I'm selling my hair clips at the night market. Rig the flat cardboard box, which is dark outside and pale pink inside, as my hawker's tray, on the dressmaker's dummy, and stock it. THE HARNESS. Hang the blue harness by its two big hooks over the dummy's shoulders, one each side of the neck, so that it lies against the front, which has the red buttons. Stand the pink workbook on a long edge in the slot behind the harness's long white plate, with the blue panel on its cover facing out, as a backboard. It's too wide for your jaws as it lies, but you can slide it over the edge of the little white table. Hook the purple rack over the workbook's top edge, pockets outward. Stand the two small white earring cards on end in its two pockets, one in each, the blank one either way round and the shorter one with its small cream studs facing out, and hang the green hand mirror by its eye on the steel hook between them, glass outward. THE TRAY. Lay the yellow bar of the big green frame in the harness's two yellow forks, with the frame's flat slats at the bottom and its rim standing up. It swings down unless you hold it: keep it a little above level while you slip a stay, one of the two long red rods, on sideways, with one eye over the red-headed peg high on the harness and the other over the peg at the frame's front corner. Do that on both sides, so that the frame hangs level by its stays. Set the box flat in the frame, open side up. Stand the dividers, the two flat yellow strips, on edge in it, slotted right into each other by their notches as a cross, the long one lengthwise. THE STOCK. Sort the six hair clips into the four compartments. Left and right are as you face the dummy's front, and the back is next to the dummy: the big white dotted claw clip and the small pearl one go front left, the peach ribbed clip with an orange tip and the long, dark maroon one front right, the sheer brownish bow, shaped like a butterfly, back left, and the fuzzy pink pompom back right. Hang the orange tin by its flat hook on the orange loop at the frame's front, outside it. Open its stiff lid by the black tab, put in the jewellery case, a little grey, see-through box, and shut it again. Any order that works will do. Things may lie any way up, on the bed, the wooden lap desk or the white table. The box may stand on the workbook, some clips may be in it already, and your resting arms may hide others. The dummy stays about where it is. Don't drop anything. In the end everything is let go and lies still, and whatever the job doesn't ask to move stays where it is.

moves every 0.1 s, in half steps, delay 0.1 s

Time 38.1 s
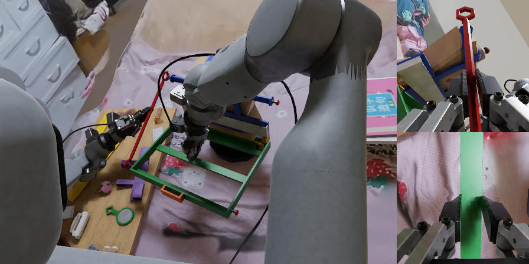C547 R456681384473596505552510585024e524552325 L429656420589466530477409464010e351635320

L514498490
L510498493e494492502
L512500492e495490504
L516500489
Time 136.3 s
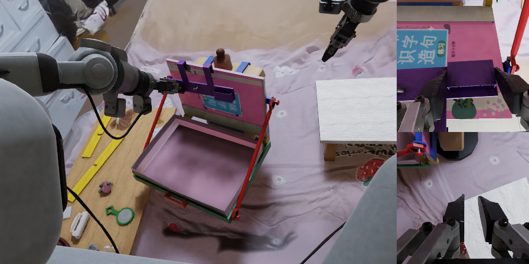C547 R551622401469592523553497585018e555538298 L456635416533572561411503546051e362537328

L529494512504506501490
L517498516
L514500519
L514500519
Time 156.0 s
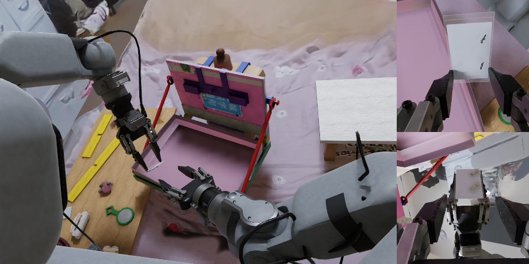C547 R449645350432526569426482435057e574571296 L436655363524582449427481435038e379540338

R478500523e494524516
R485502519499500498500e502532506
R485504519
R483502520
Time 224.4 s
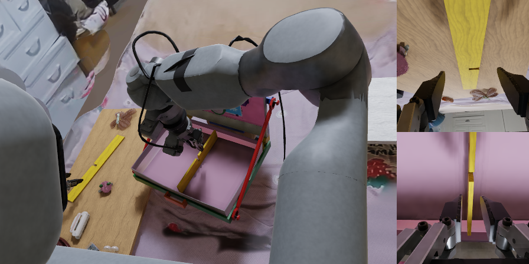C547 R464670385512597523414499551023e528566329 L353692393534571562412500547057e314591271

L516534526
L511532522
L511530522
L513528521
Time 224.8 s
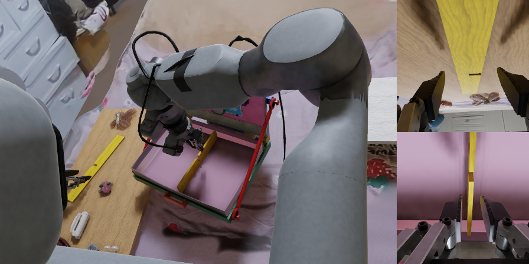C547 R464670385512597523414499551023e528566329 L356697398534571562412501548057e315588281

L505522511
L500516500
L497508497499498502460
L500502500501500502460
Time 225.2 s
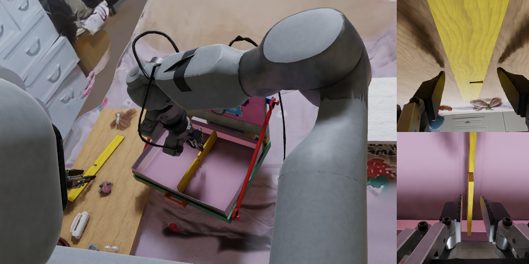C547 R464670385512597523414499551023e528566329 L356702400533572562412500547046e316586288

L506498500500500500460
L504498499499500498463
L506498500499500498463
L504498501502500499463
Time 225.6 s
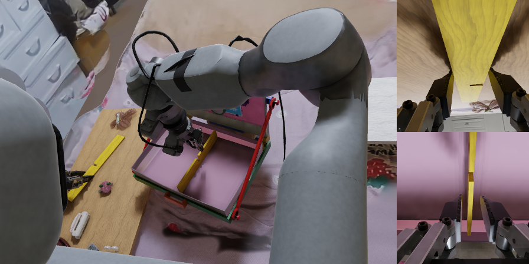C547 R464670385512597523414499551023e528566329 L357702400533572562412500547038e316586287

L502474501
L504452499
L507434508
L512432511
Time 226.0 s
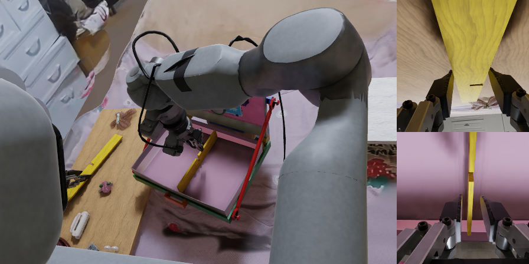C547 R464670385512597523414499551023e528566329 L356697399532572561412499547038e315587283

L511458507
L508480506
L506494500
L505494503
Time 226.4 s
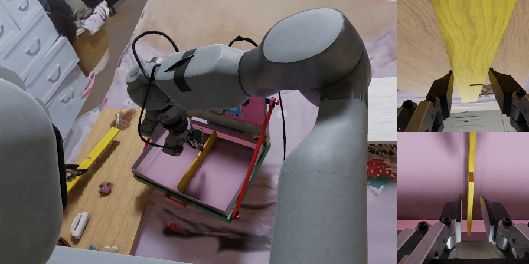C547 R464670385512597523414499551023e528566329 L357691400532571562412499547038e314589278

L505494503
L505494503
L505494503
L505494503
L505494503
L504496501
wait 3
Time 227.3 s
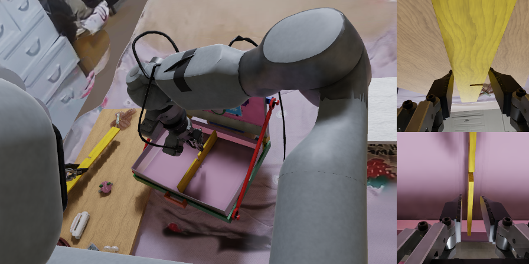C547 R464670385512597523414499551023e529565328 L357690400533571562412499547038e314589277

hold
R498474492502504506500 L512474497496508495490
R495450485503506512500 L523450493493516492490
R492418479508508521500 L530420497493522490490
R485404471509510524500 L541410490490526486490
R483398465512512528500e566444447 L548408486492528486490
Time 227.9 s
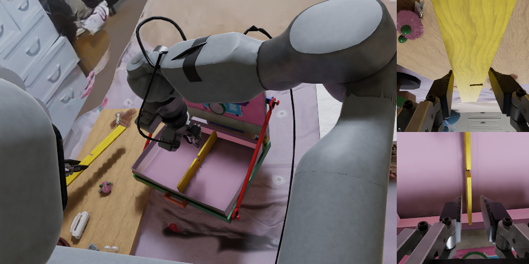C547 R463658382504597525418488556023e536561324 L364680396546573551420509559038e314590276

R480402462513512530500e566448443 L553416480490528486490
R489412462513512530500 L561426474488528487490
R484424461512512532500 L565430472488528487490
R485446463510510526500 L560448472488524489490
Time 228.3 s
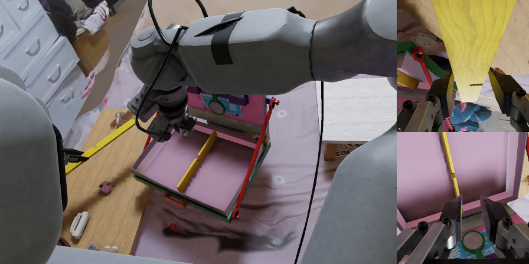C547 R459638374483592535432464563023e552554312 L379662388565570529439525575038e315589279

R486462467509508522500e547500461 L553460474491522490490
R488470468508506521500e539500463 L548468473491520492490
R494476473508508519500 L550472473489518493490
R490484472508508521505 L555474469489518493490
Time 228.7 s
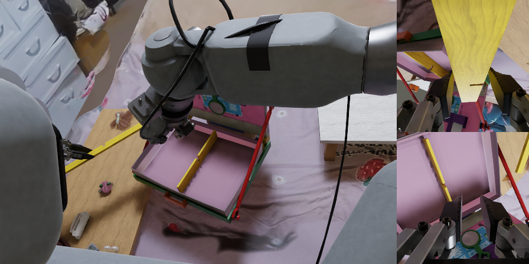C547 R457630368472586542442450565023e562556304 L390654382573567514452535581038e316586285

R487490470506508521505 L555478469489520493490
R490500467506508519500 L559482466489520491490
R489504470506508521500e531514470 L559488466488520493490
R488508466506508521500e530512468 L558494462488518493490
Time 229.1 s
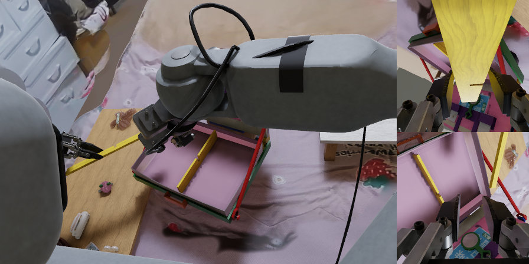C547 R454629364463579548454439565028e568560300 L401650376577563500465543583038e317583292

R495516470508508519500 L562494463488518493490
R492524467506508519500 L561500459488520493490
R490528465504508520500 L563500460488520493490
R488530466504506520500e518526482 L560506463488518493490e526468553
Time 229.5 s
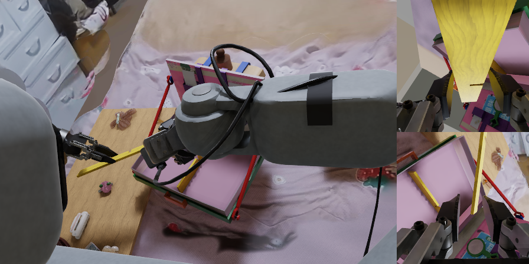C547 R452631358455569556470429563028e574566294 L415648368580558483481552583038e321579301

R491534469503506518500e513514486 L553508468488516495490e527468548
R496534474503506512500 L538510474491512498490
R498528480503506510500 L530506483493508498490
R497520484500502506500 L519506486496506499490
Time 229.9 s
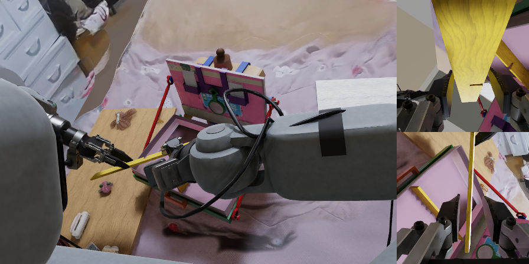C547 R451636354451562561480424562028e577570292 L424648363580554473489557581038e325575309

R499518488499502504500e498486499 L517506489496506499490
R498514494502502506500e496478499 L517504489496504499490
R500514492501502504500 L516504491498504499490
R500512492 L513504494498504499490e513486517
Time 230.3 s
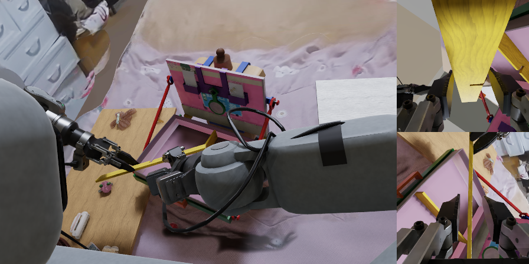C547 R450639352449559562484422561028e577570292 L428649360579552468493559580038e327574313

R500514492501502504500 L515504494e514484519
R498514494502502506500e494482502 L511506495498502501490
R500516492e491472505 L510504493498504499490
R501508496 L508504493
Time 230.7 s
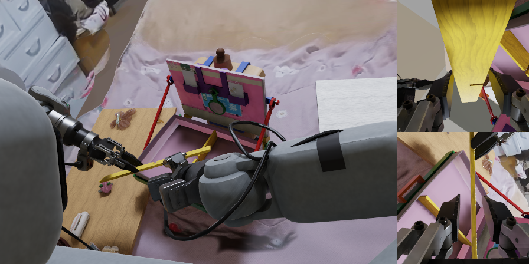C547 R450641351448558563488422561028e576570292 L430649359579551466495560580038e329572315

L502504499
L499504502
L499504502
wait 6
R488510516502502499500
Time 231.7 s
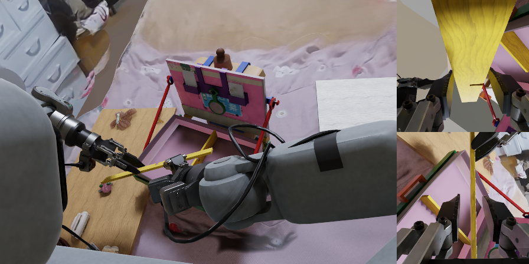C547 R450642351448558563487422561028e575568294 L431649358579551465496561579038e330572316

R479518527
R482518524e466478539
R488516524e463464532
R490514524
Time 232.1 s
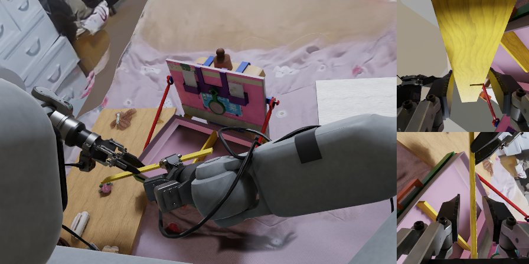C547 R445645355448557564488421560028e570566300 L431649358579551465496561579038e330572316

R492514521501502498500
R496508514e472470519
R495508510e469458515
R498506513
